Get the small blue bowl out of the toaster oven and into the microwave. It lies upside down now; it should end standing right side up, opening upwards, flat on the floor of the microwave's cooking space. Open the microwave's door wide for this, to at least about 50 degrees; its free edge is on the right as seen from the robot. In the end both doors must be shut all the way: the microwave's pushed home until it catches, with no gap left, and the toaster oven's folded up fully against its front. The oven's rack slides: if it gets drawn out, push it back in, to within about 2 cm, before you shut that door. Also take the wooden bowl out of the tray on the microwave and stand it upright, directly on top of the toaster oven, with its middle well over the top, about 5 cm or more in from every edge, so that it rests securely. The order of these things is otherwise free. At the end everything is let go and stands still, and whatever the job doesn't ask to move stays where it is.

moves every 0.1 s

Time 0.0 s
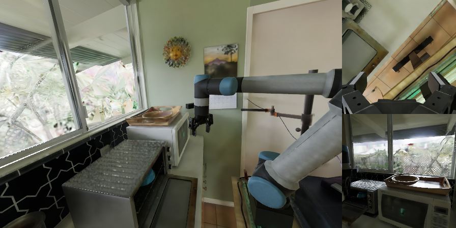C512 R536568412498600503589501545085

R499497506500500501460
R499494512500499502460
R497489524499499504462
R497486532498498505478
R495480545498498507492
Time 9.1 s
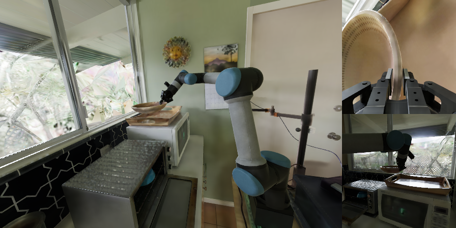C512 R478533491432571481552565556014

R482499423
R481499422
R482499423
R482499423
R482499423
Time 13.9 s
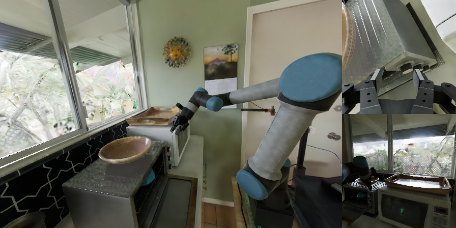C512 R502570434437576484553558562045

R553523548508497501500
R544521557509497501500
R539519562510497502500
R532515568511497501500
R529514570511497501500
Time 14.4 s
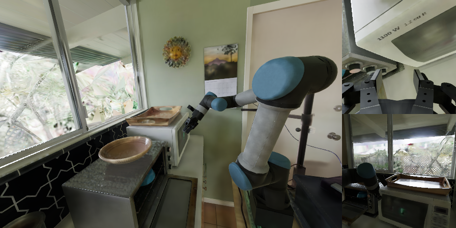C512 R520580460437577491549549572045

R525511572512497500500
R525511573512497500500
R523511574513496500500
R522512575513496499500
R520513575513496499500
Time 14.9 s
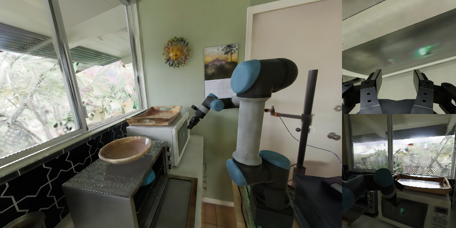C512 R531585492437578502545534583045

R520514575513496498500
R520516575513495498500
R520517574513495498500
R519518573513495497500
R518518571514494497500
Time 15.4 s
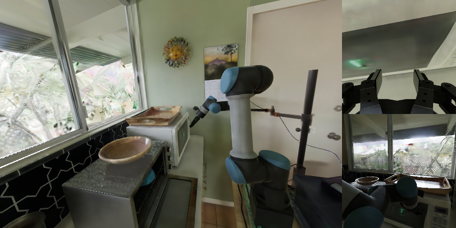C512 R540593524440579513539515591045

R516517562513494497500
R514515553511495498500
R510511538508497498500
R508508529506498498500
R504503515503499499500
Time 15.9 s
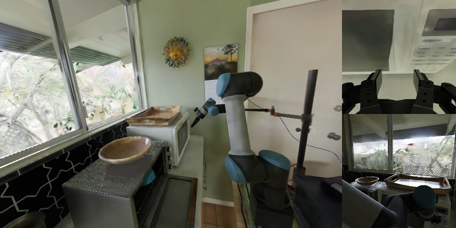C512 R545599543442579520533501594045

R503500508
R501499502
R501499502
R501499502
hold
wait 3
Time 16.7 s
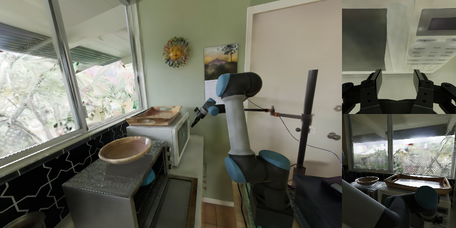C512 R545599544442579520533500594045

R495499502500500500489
R490499503500500500489
R485499505500500500490
R484500505
R485500504
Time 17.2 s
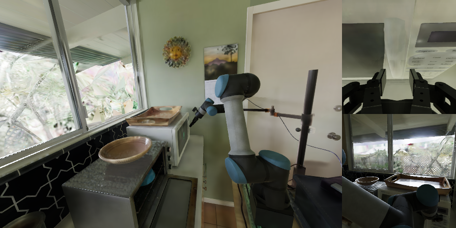C512 R541599546442579520533501594034

R487500503
R491499502
R493499501
R494500500
R494501500
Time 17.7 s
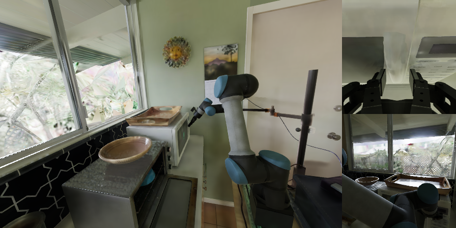C512 R538599547442579520533501594034

R496500500
R497500500
R498500499
R498500499
R498500499
hold
hold
hold
R500499499
R501499498
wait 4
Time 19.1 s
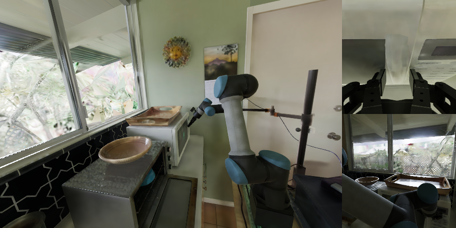C512 R537599547442579520533500594034

R500499500501500500481
R500500500500500500481
R500500500500500500483
R502499499500500500488
R500499499500500500488
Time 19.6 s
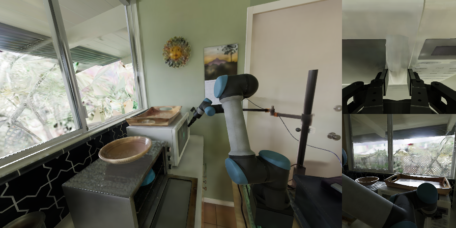C512 R538599546442579520533500594026

R501499499500500500488
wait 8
R502499499
R505499498500501500490
R507499496500502500490
R508499496
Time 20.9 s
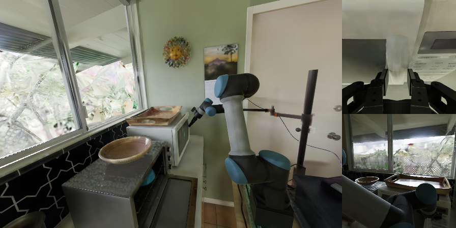C512 R540599546442579521534500594026

R512499494500504500490
R516499492500505500490
R523499488500508500490
R527499486500508500490
R533499482500511500490
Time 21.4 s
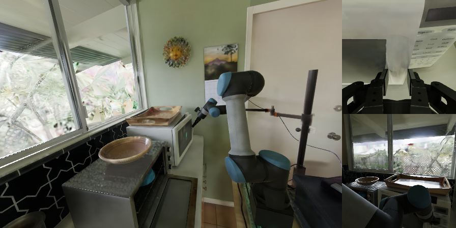C512 R549599541445579527544500590026

R536499478500512500490
R539499474500514501490
R540499472500514501490
R539499469500514501490
R538499467500514500490
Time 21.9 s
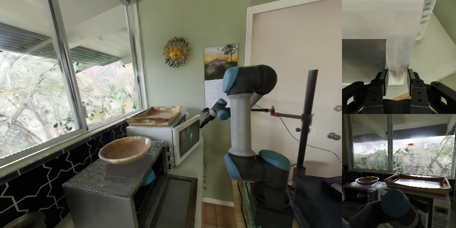C512 R566599529451579538562500579026

R536499465500514500490
R534499464500514500490
R532499463500514500490
R531499461500514500490
R529499459500514500490
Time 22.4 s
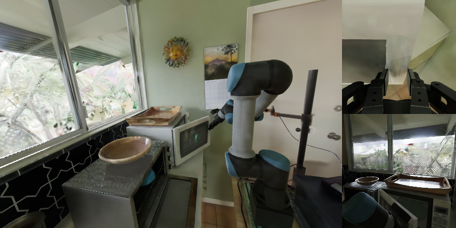C512 R582599513462579548578500563026

R527499458500514500490
R524499458500514501490
R523499457501514501490
R521498455501514501490
R519498454501514500490
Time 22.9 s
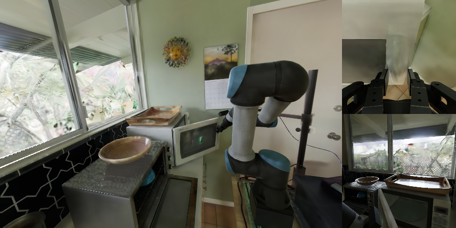C512 R593599493473579555590500544026

R516498454500513500490
R514498455500513500490
R511498458500512501490
R508498462501511501490
R505499470501508501490
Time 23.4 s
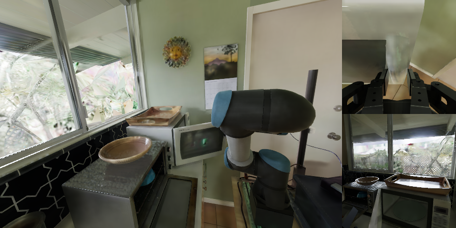C512 R599599474485579559597500525026

R503498475501507500490
R501498483501505500490
R501498487501504500490
R499498495
R499498498
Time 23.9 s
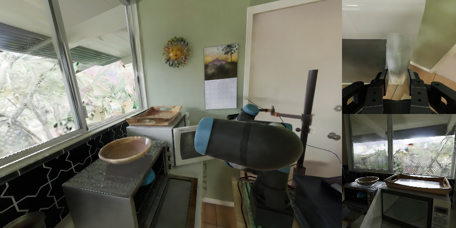C512 R601599467489579560598499518026

R498498501
R498498501
R498498501
R498498501
R498498501
R498498501
R498498501
R498498501
R498498501
R498498501
R498498501
R498498502501499501518
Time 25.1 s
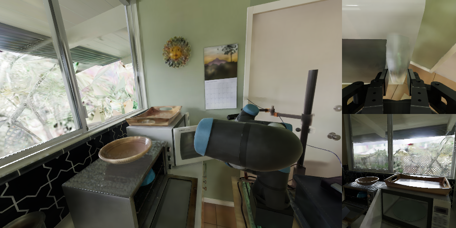C512 R601599467489579560598499518026

R498498502501499501518
R498498501501499501518
R499499501500499500509
hold
hold
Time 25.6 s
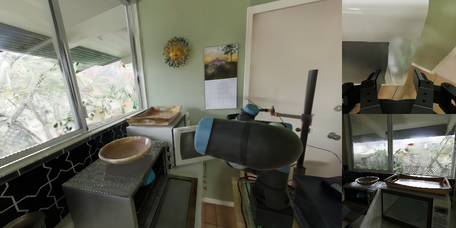C512 R600598467488579561598500519045

hold
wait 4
R501500496
R502500493
R496505485497497502500
R490511481495494505500
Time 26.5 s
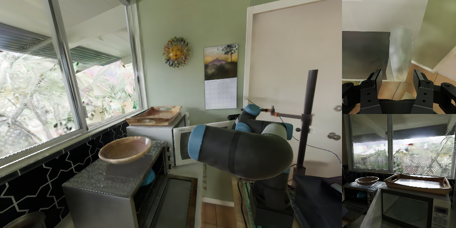C512 R599600464486580558598502521045

R472519475492487511500
R459523473491482516500
R445520472492477520540
R442515473494476522540
R438505474498477524539
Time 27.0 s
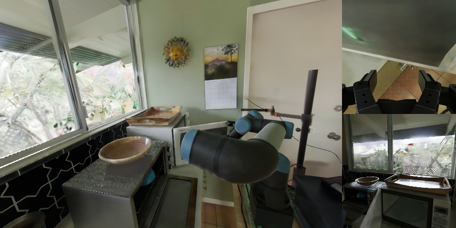C512 R579608452449576539583531547065

R437499475500478525526
R438489475503479526514
R439485476504480527500
R440478476506482528500
R440475476507484528500
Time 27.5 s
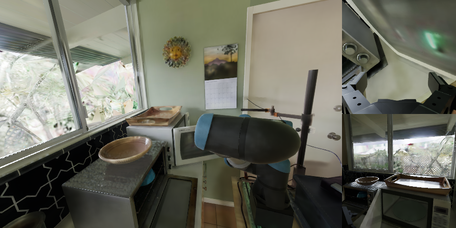C512 R551602441414545521546554571085

R440471476510487529500
R440470476511490530500
R438477474514495527500
R436485472515498524500
R439500467518500515500
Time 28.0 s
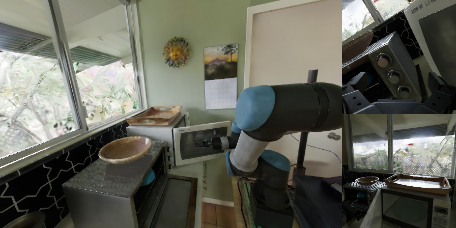C512 R524591431401503516515549586085

R461505476512500508500
R463514472514502502500
R458514461518503501500
R449515447523503501500
R452507442520502500500
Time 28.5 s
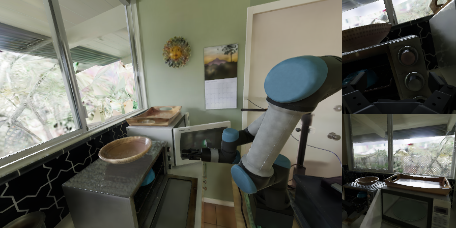C512 R504596415402494519517524596085

R452502440515501499500
R454502443510502494500
R456507447507504489500
R466506452507505490500
R474502455508505494500
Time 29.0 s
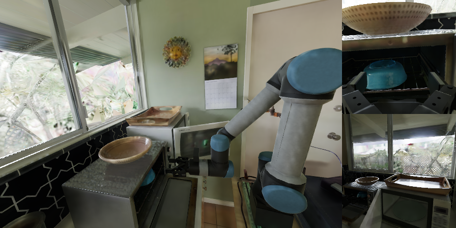C512 R485597392403501523523506597085

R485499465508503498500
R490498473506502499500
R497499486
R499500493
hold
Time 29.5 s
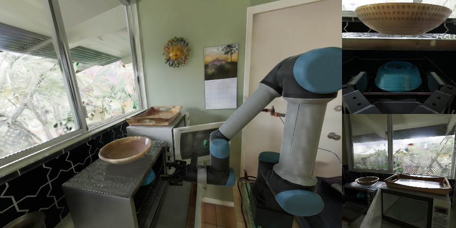C512 R481596383403500526526500597085

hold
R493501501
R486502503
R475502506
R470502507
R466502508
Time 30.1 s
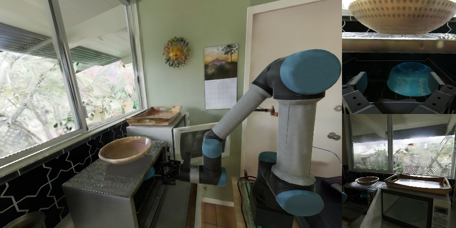C512 R472597386403500526526500597085

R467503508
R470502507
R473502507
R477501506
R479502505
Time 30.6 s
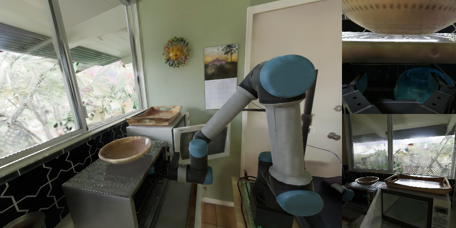C512 R460597389403500526526500597085

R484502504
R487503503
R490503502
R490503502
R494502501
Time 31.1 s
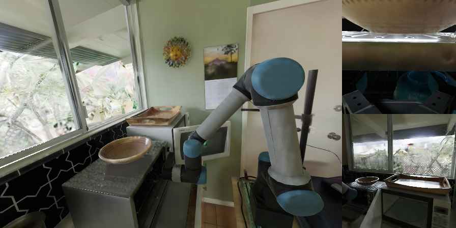C512 R454598390403500526526500597085

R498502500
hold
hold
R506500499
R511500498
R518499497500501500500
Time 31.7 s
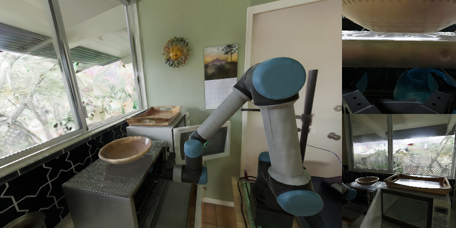C512 R456598390403500526526500597085

R521498498
R523497503500503501500
R522497507500504501500
R519497513500506500500
R517497517500507500500
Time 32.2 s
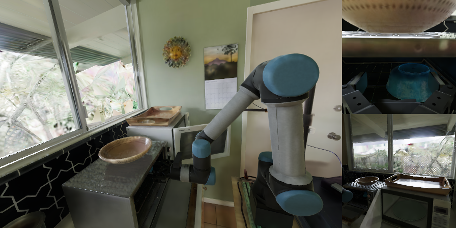C512 R465598392405500531531500595085

R513497516500506500500
R511498513500505501500
R506498507
R503499504
R501499501
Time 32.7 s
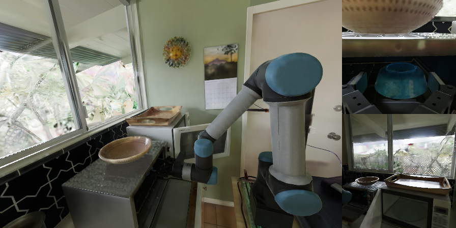C512 R468597396407500536536500593085

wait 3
R495499504
R490500506500502501500
R482500510
R479501510500503501500
R478501510
R480502508501502501500
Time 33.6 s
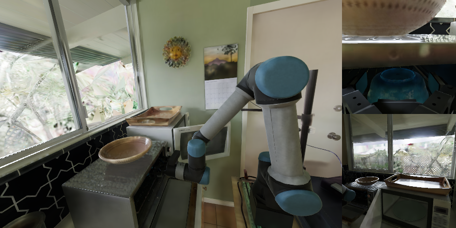C512 R461597400408498539539500592085

R482502508
R482502508
R483502507
R484502506
R487502505
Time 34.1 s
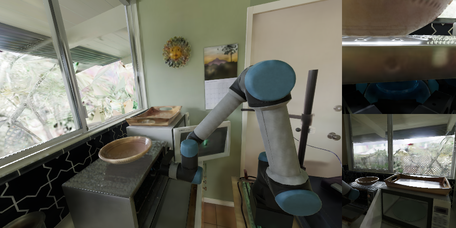C512 R454597403408497540540500592085

R489502504
R491503504
R491503504
R494503503
R497502501
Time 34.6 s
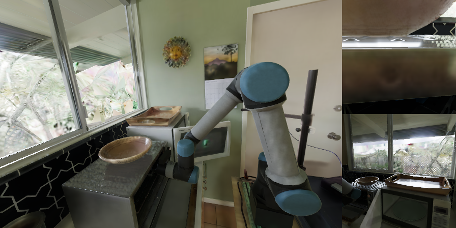C512 R450597405408497540540500592085

R499502501
R499502501
R499502501
hold
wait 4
R500500500500500500486
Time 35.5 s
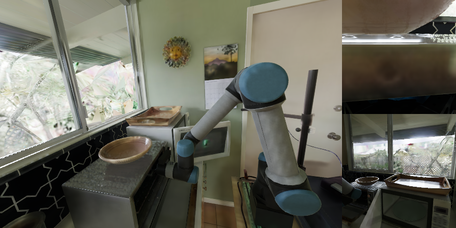C512 R450598405408497540540500592084

R500500499500500500486
R500500499500500500462
R500500500500500500474
R500500500500500500476
R500500499500500500484
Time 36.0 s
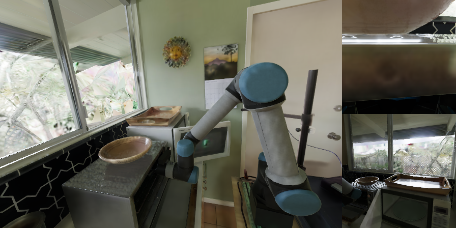C512 R450598405408497540540500592061

R500500499500500500484
R500500499500500500484
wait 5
R500499500
hold
R500498500
R500497500
R500497500
R500497500
R500497500
R500497500
R500497500
